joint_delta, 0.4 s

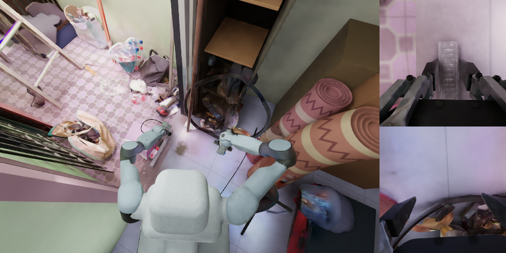R joints 26 45 -101 95 -21 3 -47, 441 -262 177, 14 -6 -99, 42 91 1, 101. L joints 9 -67 70 -39 -82 24 3, 613 189 18, 36 -18 -92, -42 -91 1, 32. Camera 16 -29 1499, 41 2 -91, 4 -100 -1

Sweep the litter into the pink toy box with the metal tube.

L491489520576524485578497
